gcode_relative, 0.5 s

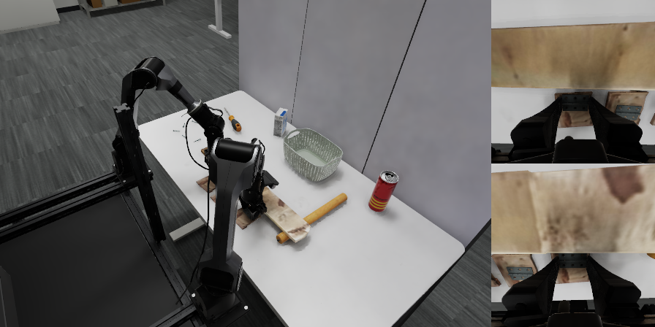R 238 -101 21, -1 1 -100, -2 -100 -1, 45. L 235 99 22, 0 0 -100, 0 -100 0, 45. Camera -171 -643 840, 43 61 -67, 82 -58 1

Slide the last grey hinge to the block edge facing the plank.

T1 G91 G1 X-0.2 Y0.4 Z19.6 A-0.6 B0.6 C0.0 S55.6
T2 G91 G1 X0.1 Y0.4 Z20.2 A0.0 B0.0 C-0.1 S55.6
